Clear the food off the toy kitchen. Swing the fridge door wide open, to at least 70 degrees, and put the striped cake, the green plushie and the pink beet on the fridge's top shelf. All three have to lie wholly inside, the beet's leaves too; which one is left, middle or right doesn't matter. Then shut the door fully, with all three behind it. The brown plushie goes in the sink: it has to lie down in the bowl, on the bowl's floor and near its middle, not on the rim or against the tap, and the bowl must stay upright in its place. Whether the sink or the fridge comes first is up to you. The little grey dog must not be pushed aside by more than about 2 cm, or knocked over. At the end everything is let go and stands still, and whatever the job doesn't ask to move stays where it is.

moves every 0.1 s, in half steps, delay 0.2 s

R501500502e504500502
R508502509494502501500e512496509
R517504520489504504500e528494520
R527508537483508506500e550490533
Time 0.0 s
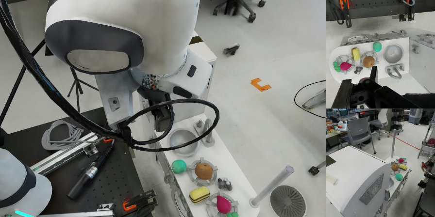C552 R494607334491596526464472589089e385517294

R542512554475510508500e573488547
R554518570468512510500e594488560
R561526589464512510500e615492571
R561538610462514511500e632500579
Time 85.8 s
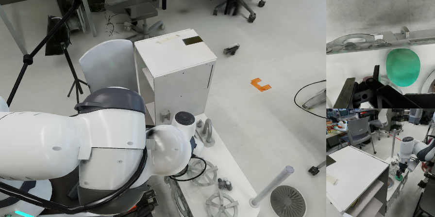C552 R515743362496600500466499594082e478591299

R521538508501498490500
R520536507501498490500
R520528507499498491500
R520528507499498491500
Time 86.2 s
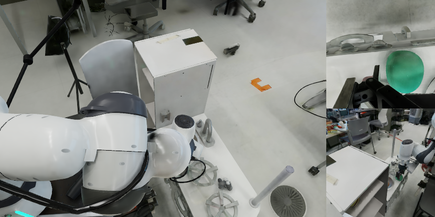C552 R515747362496600500466499594082e479594300

R520528507499498491500
R520528507499498491500
R517524506499498491500
R517520506501498490500
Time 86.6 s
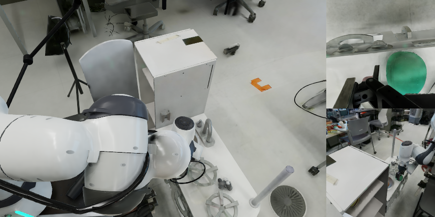C552 R516750362496600500466499594082e479597300

R517516506501498490500
R517512506501498490500
R517512506499498491500
R517510506499498491500
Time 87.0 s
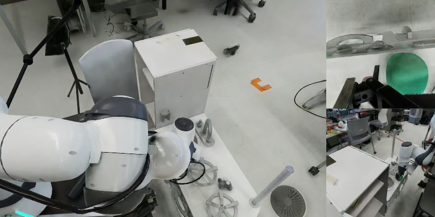C552 R516751362496600500466499594082e479598301

R517510506499498491500
R516510504499498491500
R516512504500498493500
R515512505500498493500
R515512505500498493500
R515510505500498493500
R515510505500498493500
R515510505499498491500
R515510505500498493500
R515510505500498493500
R515510505500498493500
R515510505500498493460
R515510505500498493460
R514510503500498493460
R509508504499498494460
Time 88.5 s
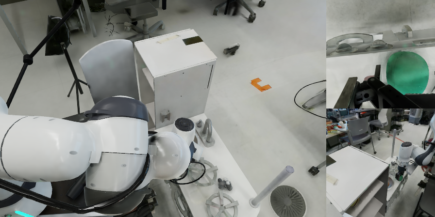C552 R516751363497600500466499594074e479598301

R507504503500500496460
R504502502501502497460
R503502501501502497460
R502502499499502498460
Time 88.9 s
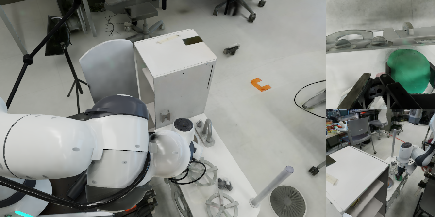C552 R517752363499600500465500593051e479599302

hold
hold
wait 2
R502482499
R499462498
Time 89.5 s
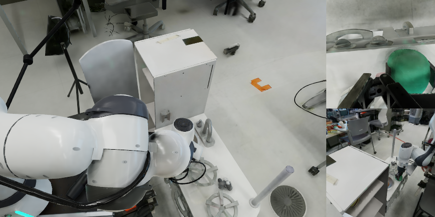C552 R518752363499600500465500594051e479599302

R497424499
R492388498
R483360499500502500490
R473344493500504500490
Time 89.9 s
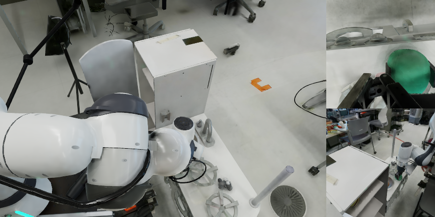C552 R519748365501600500465500594051e478595302

R463356485497506502490
R456372482495506503490
R456400477494504506490
R459424478494504506490
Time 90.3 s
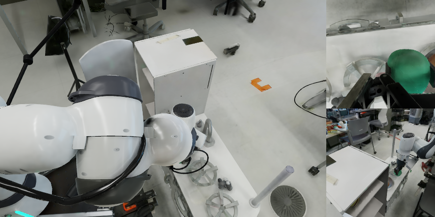C552 R520730368504600503467499594051e477582300

R463448478495504508490
R468466477495504508490
R472476480495502508490
R475480482497502507490
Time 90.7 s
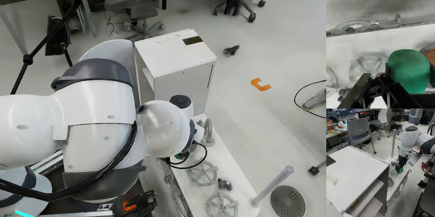C552 R518723367504600502468499595051e475575299

R478480483497502507490
R481480484496502505490
R481480484496502505490
R481480484496502505490
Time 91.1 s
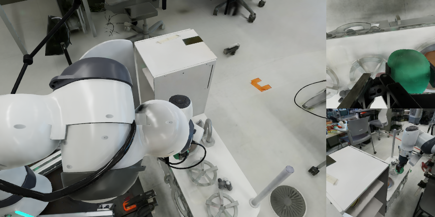C552 R517723367504600502468499595051e475574299

R481480484496502505490
R482478483496502505490
R485480486496502505490
R486482488
R487484489
R487486489
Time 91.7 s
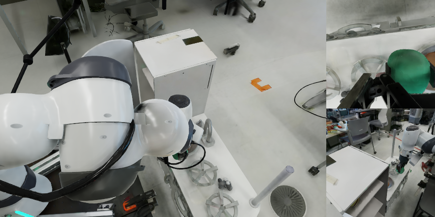C552 R516723366503600501468500595051e475573299

R487486489
R488486491
R488486491
R489486490
R489486490
R489486490
R489486490
R489486490
R490486492
R493490492
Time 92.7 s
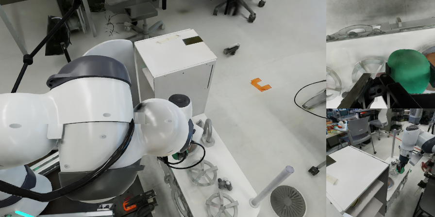C552 R516722366502600500469500595051e475572298

R494494494
R496498498
hold
hold
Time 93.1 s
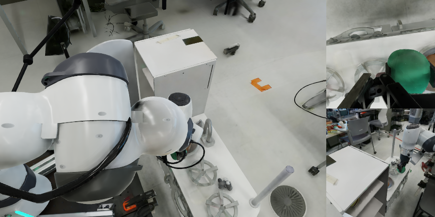C552 R514720365502600500470501595051e474571298

R502504503
R504504502
R504504502
R504504502
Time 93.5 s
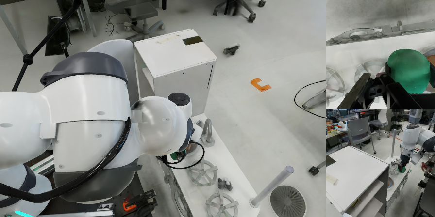C552 R514720365501600500469501595051e474570298

R504504502
R504504502
R504504502
R493488511503500498490
R484474519504500495490
R461440535505498490490
R442410547507498484490
R426382559507498477490
R414366563507498473490
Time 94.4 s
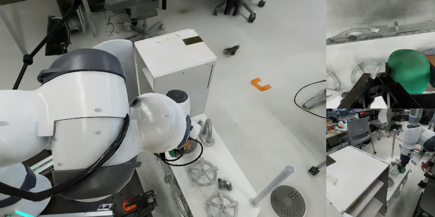C552 R511716369503600502468499595051e472566299

R406364568508498470490
R401366571506498468490
R399376580507500465490
R397384585509500464490
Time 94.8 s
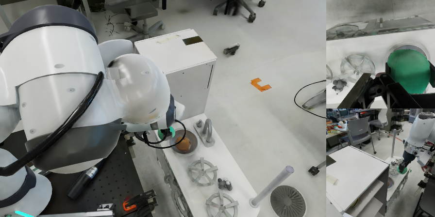C552 R498699381514599506466499594051e465552304

R397400597511502461490
R400414605515502458490
R405436613515504456490
R410452622517504455490
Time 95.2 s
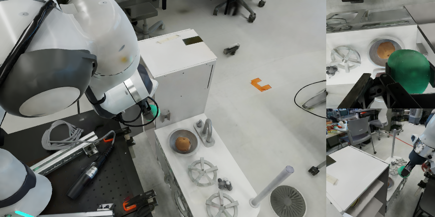C552 R482685396529595511465500594051e454539315

R432472627518506452490
R451486632521506453490
R489508633522508452490
R519530636524510455490
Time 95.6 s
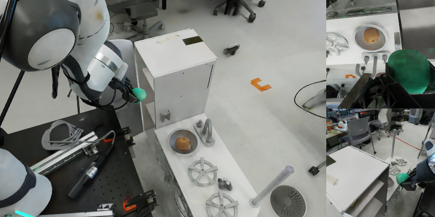C552 R470679412552584514468504595051e447537328

R551554628524512458490
R571574623522516463490
R584580606519518473490
R591576593515520482490
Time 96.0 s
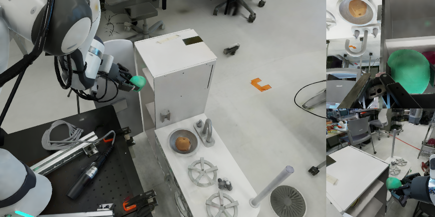C552 R475679427573567517474504596051e448545341

R591568578513520490490
R590560568511518496490
R578556556510512497490
R564558548508508498490
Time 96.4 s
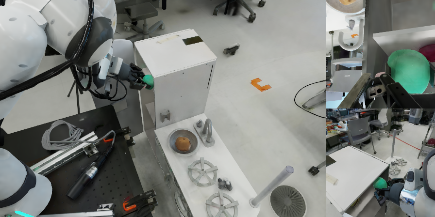C552 R486685435579560512484502599051e452557350

R545554540
R529548536
R515538533503494498490
R506528529503494498490
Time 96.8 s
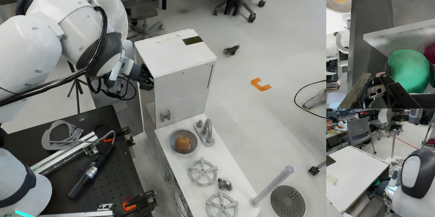C552 R497691439580560507492499600051e455565352

R502522527503492498490
R499518526502492499490
R500516523502492499490
R500516523502494499490
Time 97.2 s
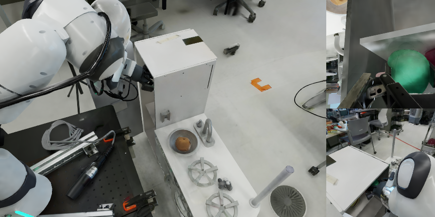C552 R497693439580560507492499600051e456567353

R497518523503494498490
R497518523503494498490
R497518523503494498490
R499518522503494498490
R499518522503494498490
R499518517503494501490
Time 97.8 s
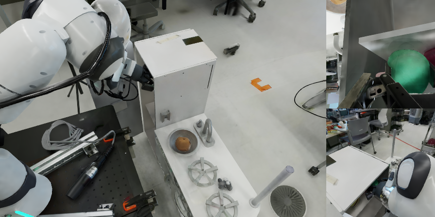C552 R498692440580559508491499600051e456567353

R498516515
R499512514
R499512514
R499512514
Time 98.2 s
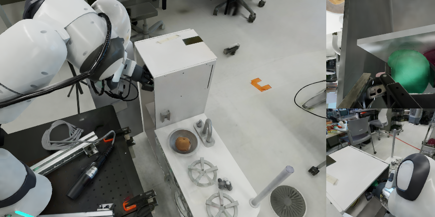C552 R497693440580559508491500600051e456568354

R499512514
R499512514
R499512514
R497510511
R498506508
R497504507
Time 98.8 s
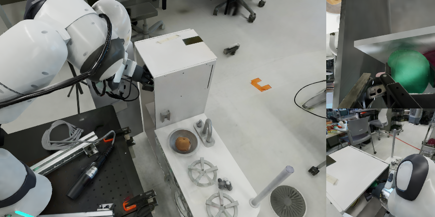C552 R498694441580559510489499599051e456568354

R498502504
hold
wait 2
R499500503502500499522
R499500503502500499522
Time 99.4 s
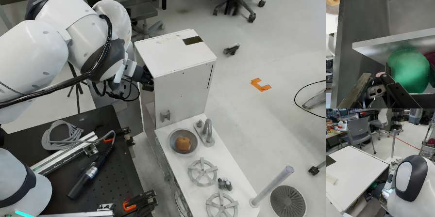C552 R497695442580559510488499599051e456569354

R498500501502500499522
R498500501502502499514
R500500500502502499505
hold
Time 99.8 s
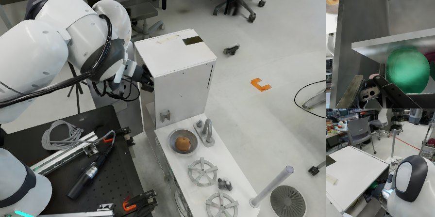C552 R497695442580559510488499599073e455569355

hold
hold
hold
hold
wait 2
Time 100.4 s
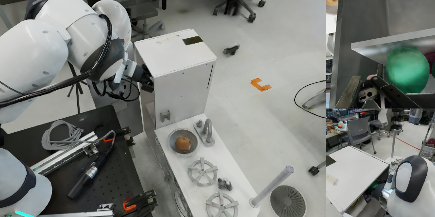C552 R497695442580559510488498599072e455569355

R483488494
R463478489498498501500
R432456480498494504500
R406436468496490505500
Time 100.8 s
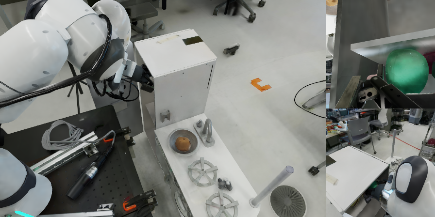C552 R496695443580559511488498599072e455568355

R387414449493484511500
R380400432491480517500
R392402425491480520500
R407410423488480519500
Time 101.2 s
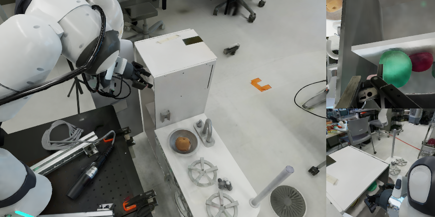C552 R482688443576563517481497598072e452561353

R433430428488484514500
R451448438488486512500
R468466451490490506500
R481478460491494505500
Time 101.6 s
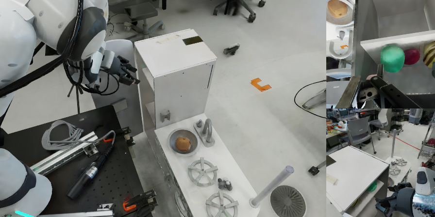C552 R470679438570569521473497596072e449549346

R488486468492496502500
R492488472493498504500
R493488474493498504500
R494488475493498504500
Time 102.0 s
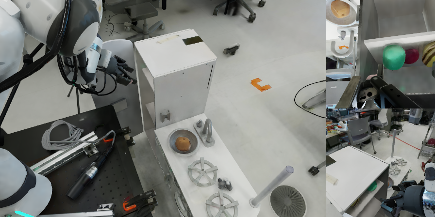C552 R468677436569569522471498596072e447546344

R494488475493498504500
R493488476492498502500
R493488476492498502500
R493488476494498501500
R494486478495500503500
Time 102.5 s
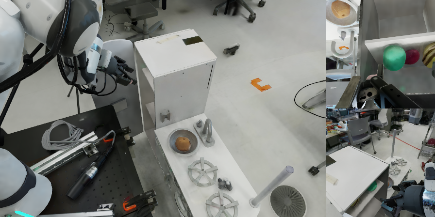C552 R469677436568569522471498596072e447545344

R494486478495500503500
R494486478495500503500
R494486478495500503500
R496476474491500512460
R500464472489502521460
R506442468487506536460
R513424467485508549460
